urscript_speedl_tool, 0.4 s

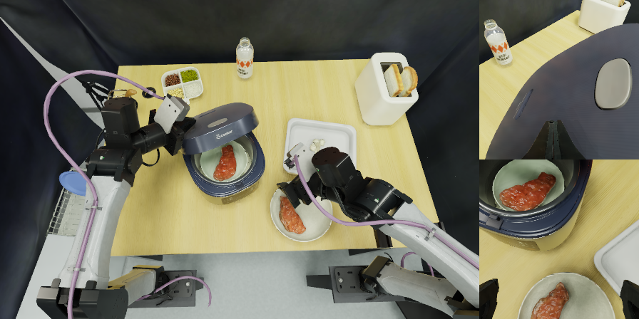R 129 681 247, -47 73 49, 73 1 69, 89. L -134 596 360, 65 45 61, 68 1 -73, 0. Camera 939, -2 92 39, 100 2 0

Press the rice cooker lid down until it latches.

speedl(in_tool([-0.001, 0.000, 0.000, 0.00, -0.01, 0.00]), a=5) # right
rq_move(0) # right
speedl(in_tool([-0.081, 0.111, 0.030, 0.18, -0.41, -0.13]), a=5) # left
rq_move(255) # left
